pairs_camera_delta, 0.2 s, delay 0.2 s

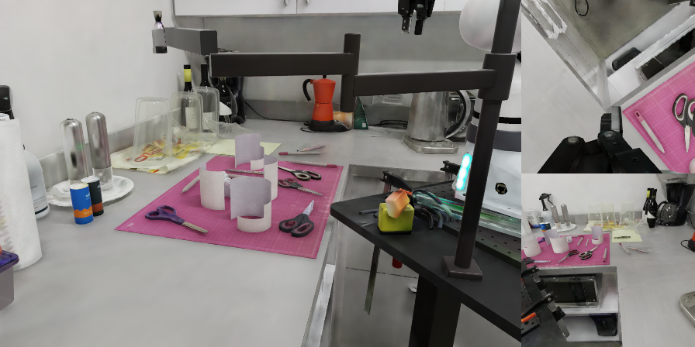R 398 -375 1061, -4 95 30, -80 15 -58, 55. Camera 413, 0 -95 -33

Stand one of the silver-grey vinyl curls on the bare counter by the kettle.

position x=-136 y=+105 z=-12 rotation rx=+0.5 ry=+10.6 rz=+2.8 grip=-14
